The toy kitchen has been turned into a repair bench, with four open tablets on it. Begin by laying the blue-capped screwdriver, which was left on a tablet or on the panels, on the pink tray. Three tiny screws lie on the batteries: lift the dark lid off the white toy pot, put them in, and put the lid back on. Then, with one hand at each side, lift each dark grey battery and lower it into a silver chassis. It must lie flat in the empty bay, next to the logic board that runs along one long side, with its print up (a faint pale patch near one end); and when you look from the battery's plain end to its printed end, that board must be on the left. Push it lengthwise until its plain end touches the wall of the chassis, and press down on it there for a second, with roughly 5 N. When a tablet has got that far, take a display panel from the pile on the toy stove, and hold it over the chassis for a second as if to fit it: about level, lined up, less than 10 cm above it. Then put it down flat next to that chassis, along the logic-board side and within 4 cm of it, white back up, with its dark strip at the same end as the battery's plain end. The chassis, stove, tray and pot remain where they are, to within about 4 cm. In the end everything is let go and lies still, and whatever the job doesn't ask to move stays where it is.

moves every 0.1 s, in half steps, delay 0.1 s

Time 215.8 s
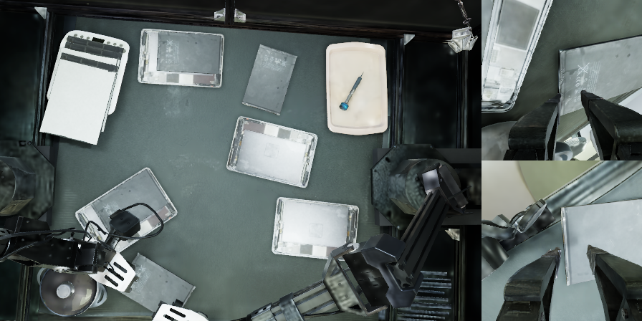C585 R477708176469595497420476555026 L448709196526590465581460458019

R507520504 L493514504503500505500
R505512503 L495510503
R507516504503500495500 L495512503
R510518506503500495500 L495510503501500504500
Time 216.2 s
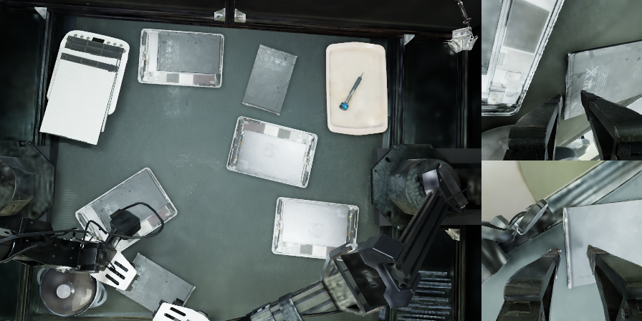C585 R477710176470595497420477555026 L447711197524591466582462457018

R506514507 L495510503
R505508503 L495508503
R505508503 L495508505
R505508503 L495508503
R505506503 L493508504
R505504503 L493508506
R505504503 L493508506
R503506505 L493508506
R505506503 L493508506
R505506503 L493508506
R505506503 L493508506
R505506503 L493508506
R503504503 L493508506
R503504503 L493508506
R496504507 L499504502500500500500
R487504512 L504498499
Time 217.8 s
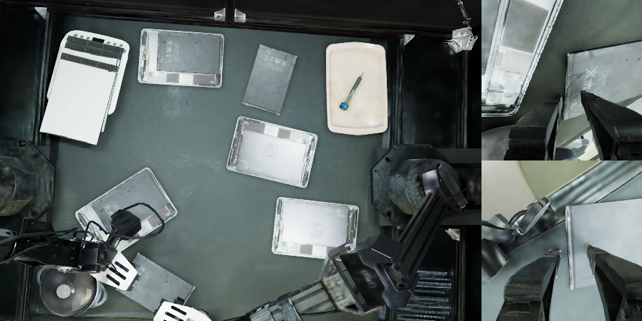C585 R478711177471596498419477554026 L447711196524591466582462458018

R487504512 L504498499
R481504515500502500500
R480502520
R481502521 L502500501
